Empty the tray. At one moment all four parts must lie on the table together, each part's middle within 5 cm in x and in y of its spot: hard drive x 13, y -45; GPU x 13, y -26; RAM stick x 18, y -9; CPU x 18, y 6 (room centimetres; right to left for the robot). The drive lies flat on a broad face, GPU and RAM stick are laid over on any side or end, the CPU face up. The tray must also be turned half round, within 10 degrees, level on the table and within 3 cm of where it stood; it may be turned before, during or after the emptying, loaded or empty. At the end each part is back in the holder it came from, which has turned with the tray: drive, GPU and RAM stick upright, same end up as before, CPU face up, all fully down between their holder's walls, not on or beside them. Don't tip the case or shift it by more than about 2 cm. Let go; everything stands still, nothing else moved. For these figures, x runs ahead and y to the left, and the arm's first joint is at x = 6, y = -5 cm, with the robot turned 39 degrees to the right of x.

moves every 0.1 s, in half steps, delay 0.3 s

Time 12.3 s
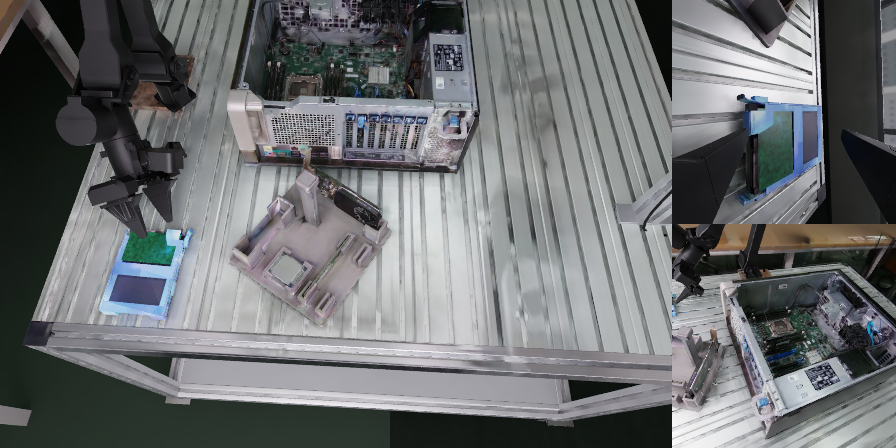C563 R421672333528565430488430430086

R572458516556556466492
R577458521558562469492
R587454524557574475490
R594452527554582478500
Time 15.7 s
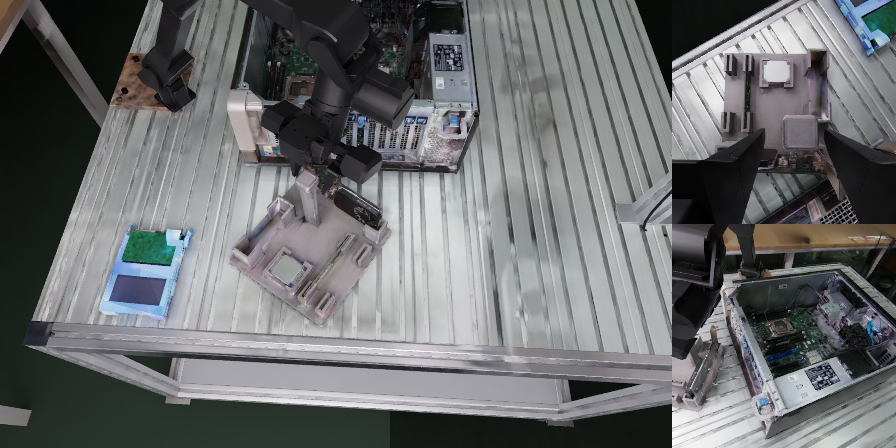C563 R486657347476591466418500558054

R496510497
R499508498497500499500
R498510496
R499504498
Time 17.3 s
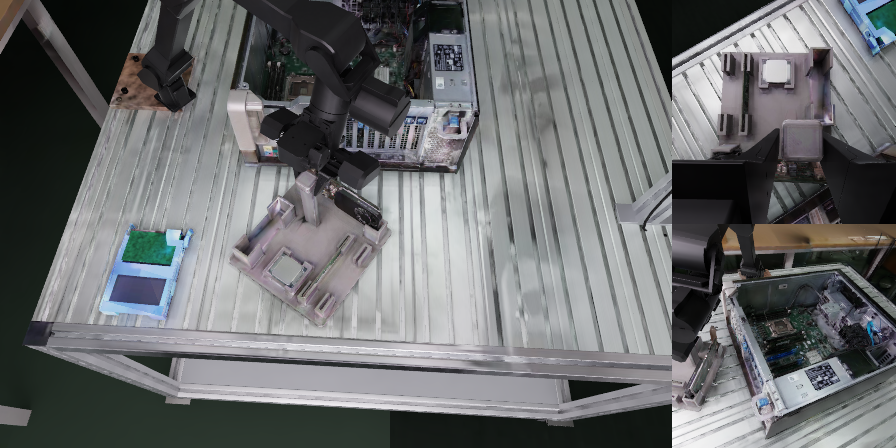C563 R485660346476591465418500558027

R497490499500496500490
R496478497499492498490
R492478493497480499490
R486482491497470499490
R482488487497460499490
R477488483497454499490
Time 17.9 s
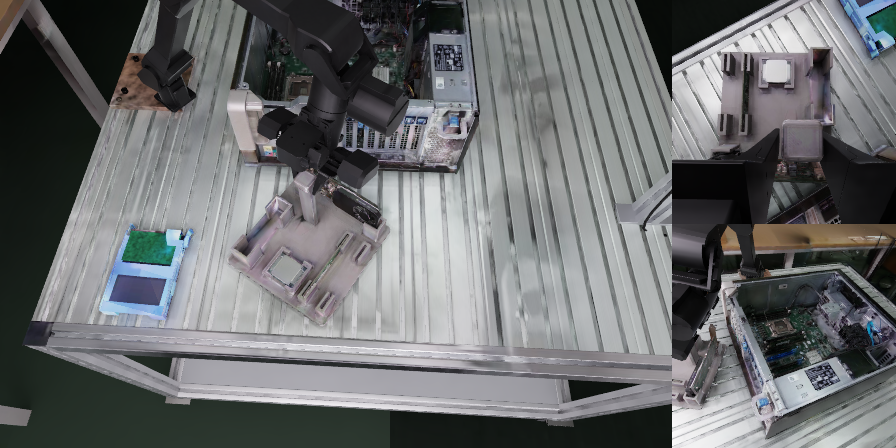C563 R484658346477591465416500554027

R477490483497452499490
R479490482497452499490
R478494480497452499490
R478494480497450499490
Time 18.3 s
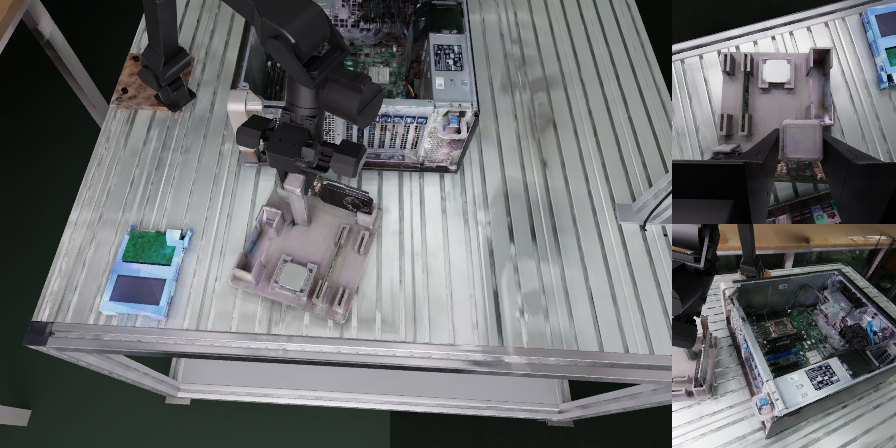C563 R480657343488591460404500528027

R477494478497450499490
R478492475497452499490
R478492475497452499490
R480492475497452499490
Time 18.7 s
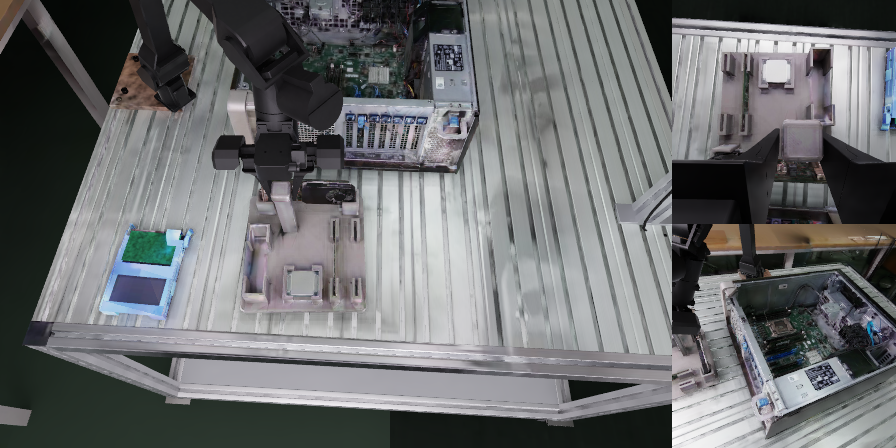C563 R475657339502591459400500495027

R481492476497450499490
R481492476497450499490
R482492475497450499490
R484492474497452499490
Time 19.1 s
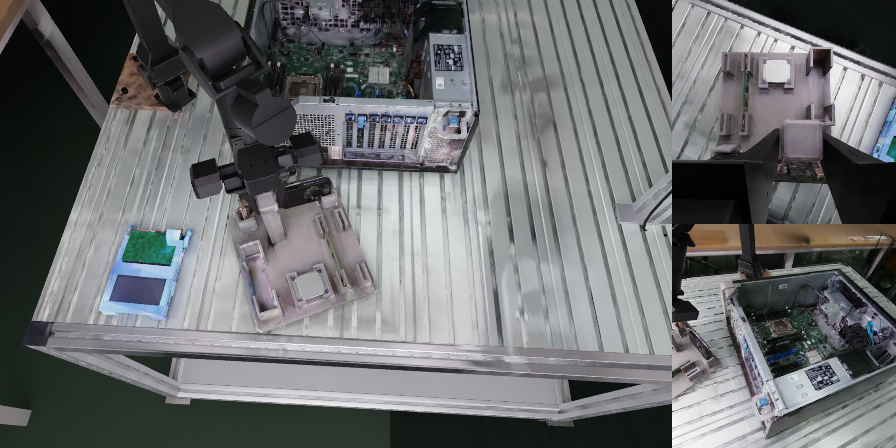C563 R470657334515591462407500462027

R484492474497452499490
R485492476497452499490
R485490476497450499490
R485492476497450499490
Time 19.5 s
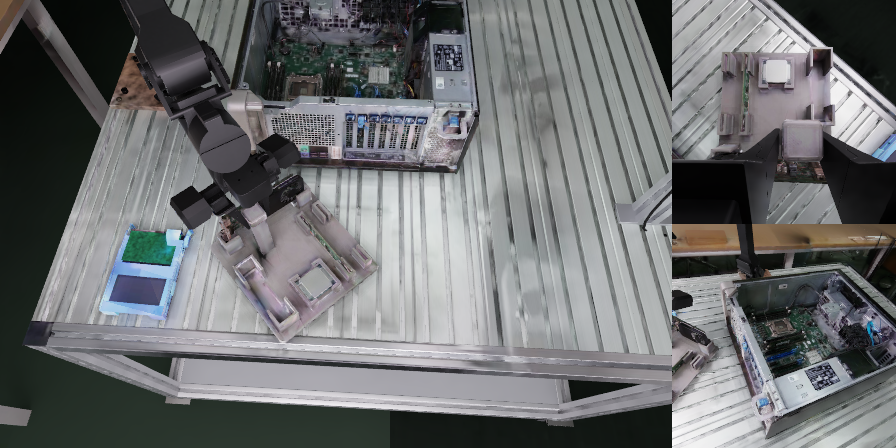C563 R466657329527591470425500433027

R487494480497450499490
R489494479497452499490
R490492481497452499490
R491492482497450499490
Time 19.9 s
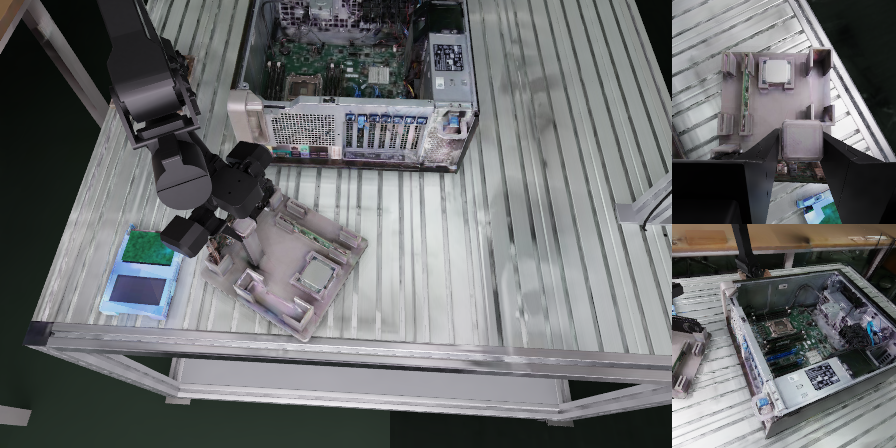C563 R462657324536591481453500412027

R491494482497450499490
R490496485499452498490
R492498489500456500490
R493500490498460501490
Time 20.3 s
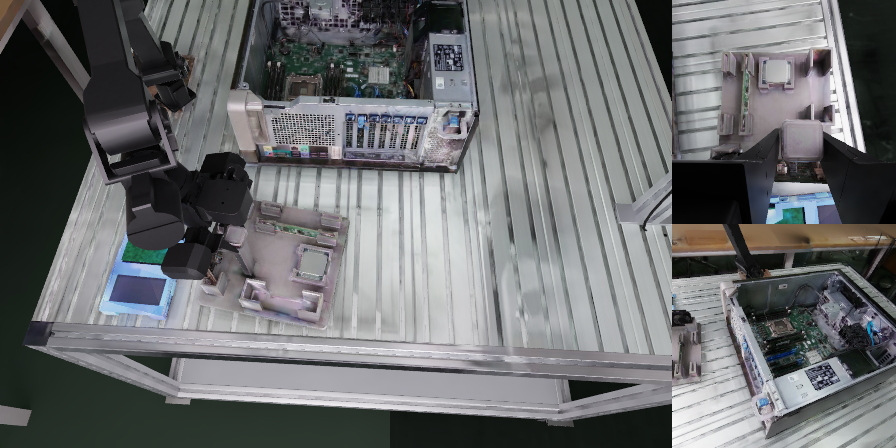C563 R459657320540591494485500401027

R496498493497470499490
R497496495499478498490
R499496498499488498490
R502496499
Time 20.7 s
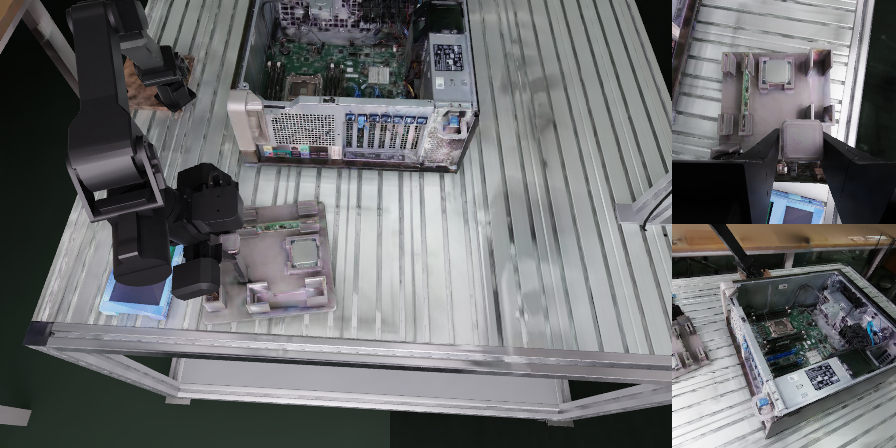C563 R458658318540592507514501401027

R503496501
R502494499
R503494501
R502494499
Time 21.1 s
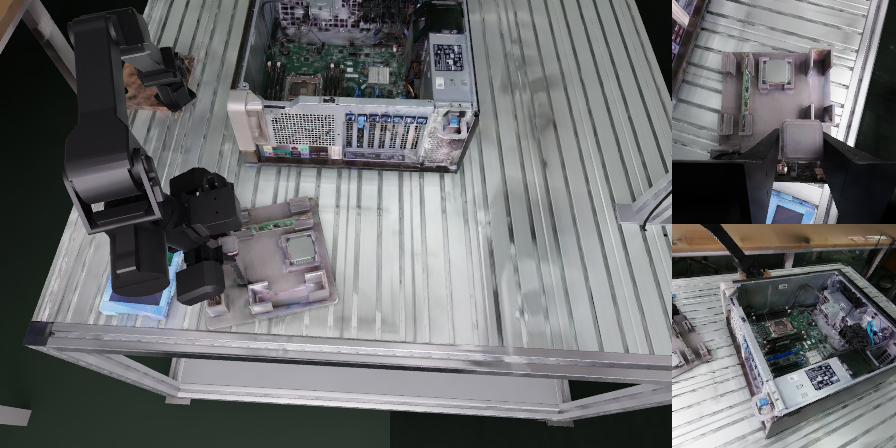C563 R457658317540591510522501402027

R500494500
hold
hold
R500502500
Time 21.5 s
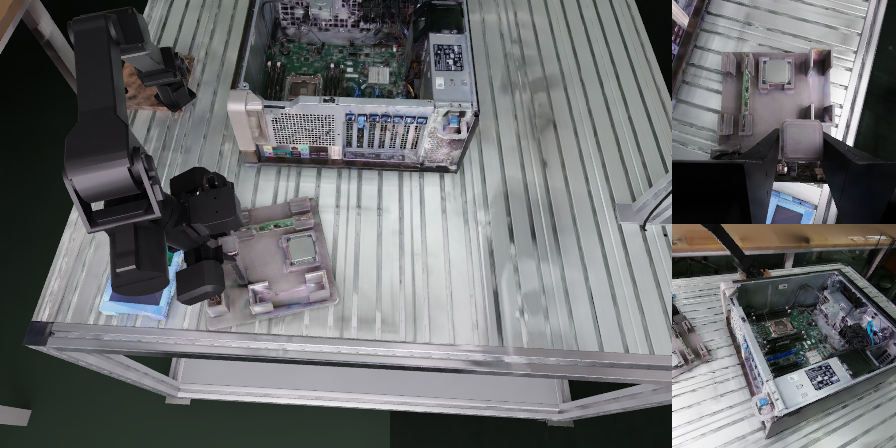C563 R457658317540591509522500402027

R500506500
R500510500
R502508499
R500508500
R500508500
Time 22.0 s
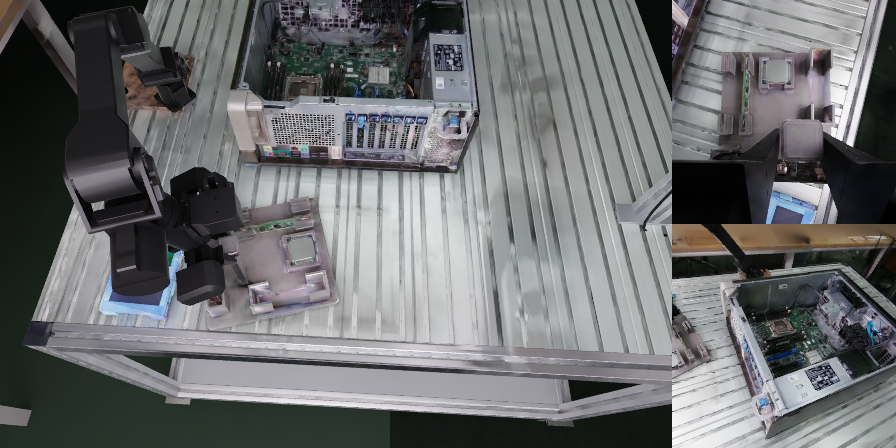C563 R457658317540591509522500402027

R500510500
R499508498
R500510500
R499512498
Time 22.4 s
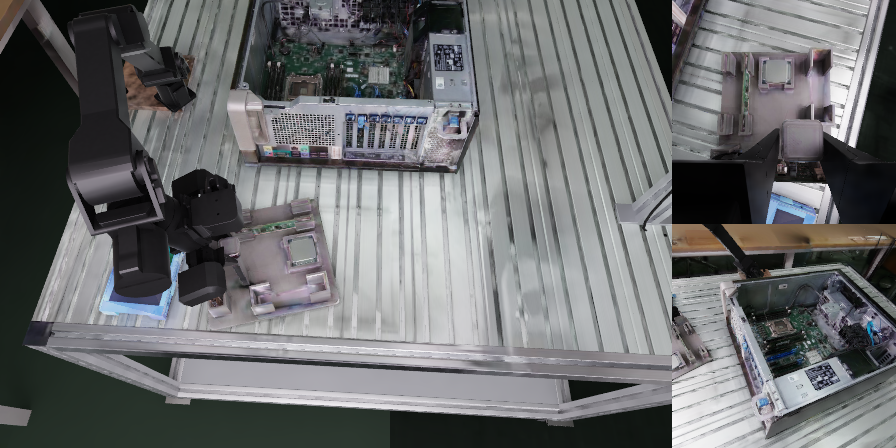C563 R457660317540591509522500402027

R500514500
R500500500
R500500500500500500490
hold
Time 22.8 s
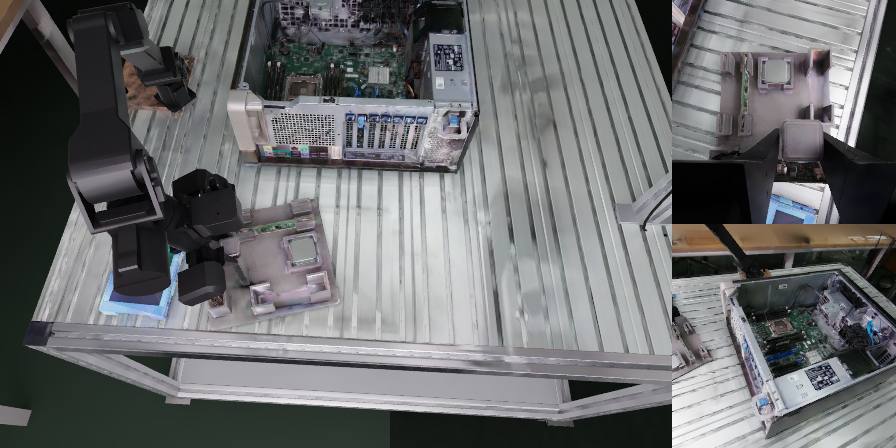C563 R458660317541591508521499402027

R498504501
R500504500500500500529
R500504500500500500529
R500504500500500500528
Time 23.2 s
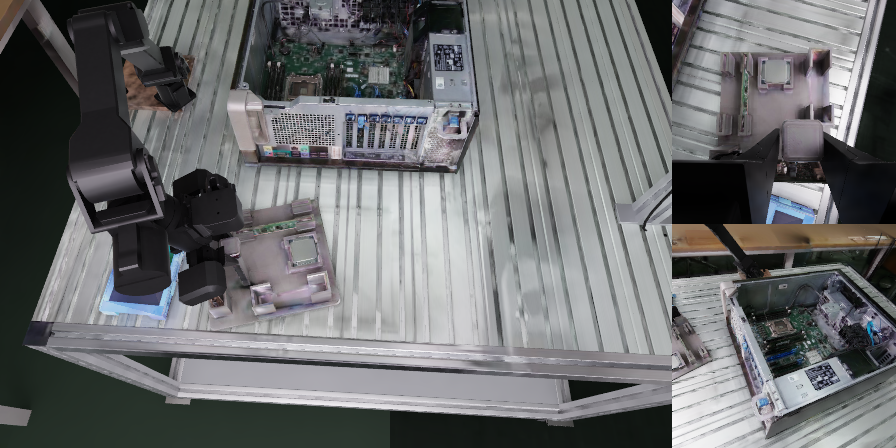C563 R458660317541591508522499402027

R498502501501500502507
hold
hold
hold
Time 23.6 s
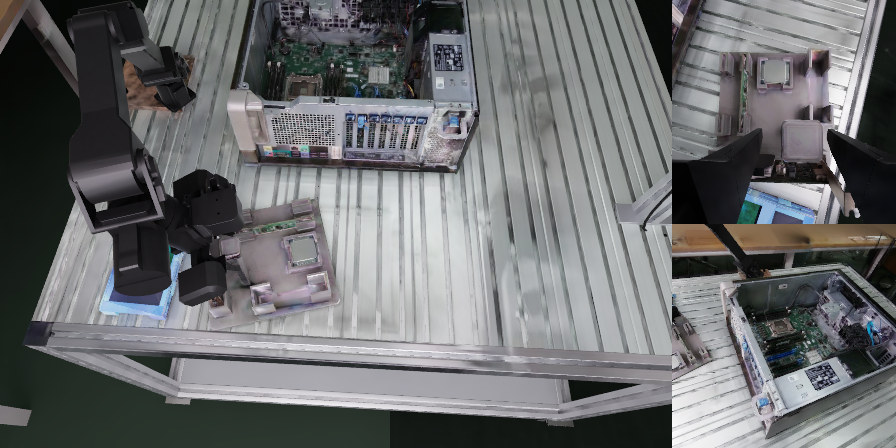C563 R458660317541591508521499402057

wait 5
R493486499
R485472497
R481456490496500500500
R483450484491496500500
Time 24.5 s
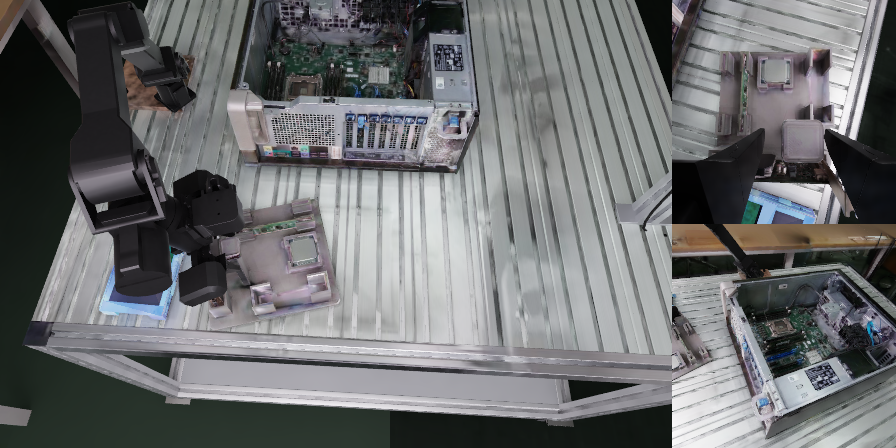C563 R458660317541591508522499402054

R507456510475470509500
R534464539459444517500
R550498544454424524500
R549526533455420526500
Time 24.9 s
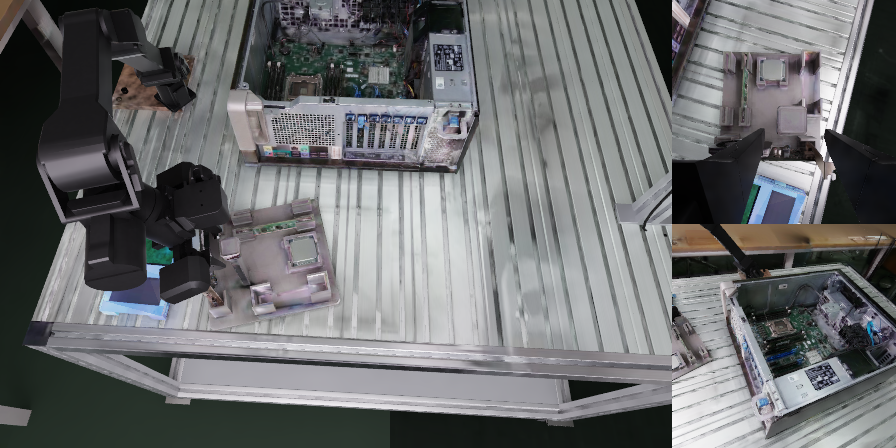C563 R455651315540592505525495403054

R547546534460418530505
R549548537460418532505
R550550539460418532505
R551554536461418534500
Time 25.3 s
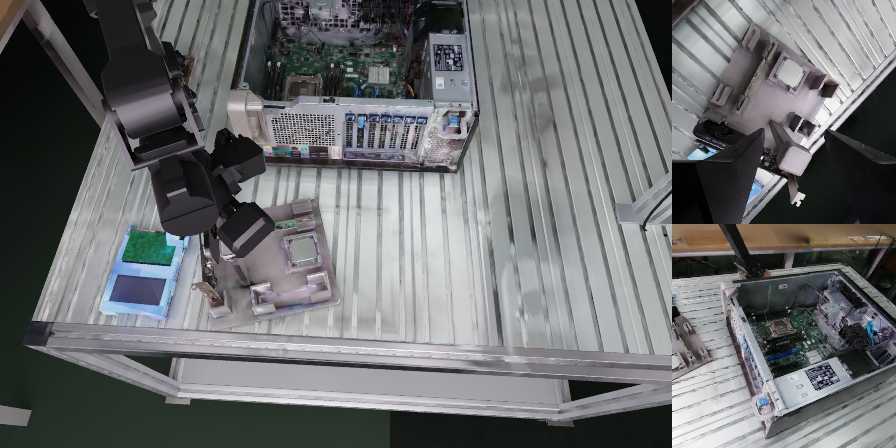C563 R464652323525597494571477433055

R549556533461420534500
R548560531461424534500
R533560512475452522500
R518558495488476511500
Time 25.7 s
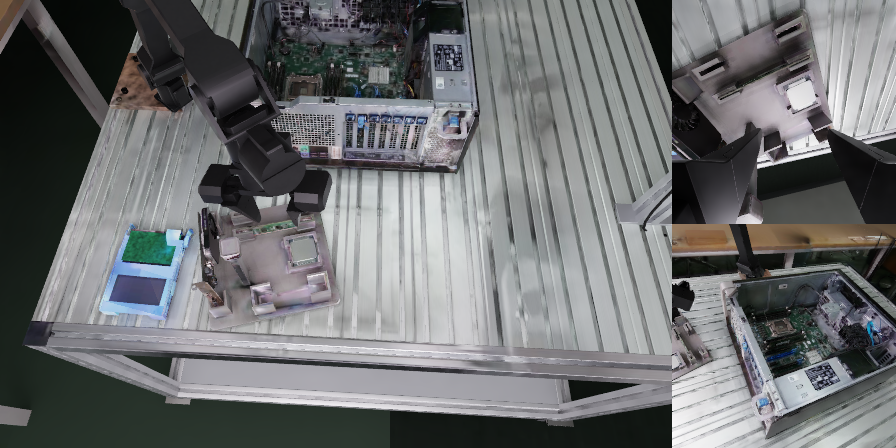C563 R475662331512597478598486490060

R505546484496494502500
R502540487
R503520492
R501508497
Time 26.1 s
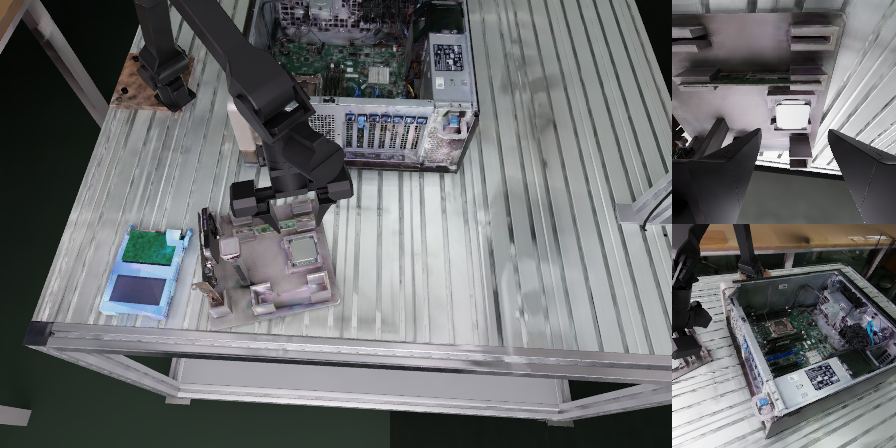C563 R481674333508594467598499521060

hold
hold
hold
R501504497
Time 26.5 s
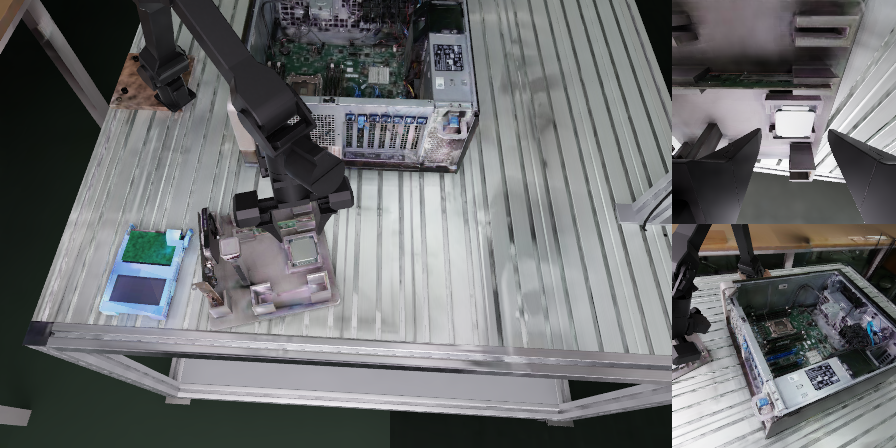C563 R482678332507594467598500522060

R503510494
R503514494
R503510496
R503506496
R503508496
R502510495
R500510496
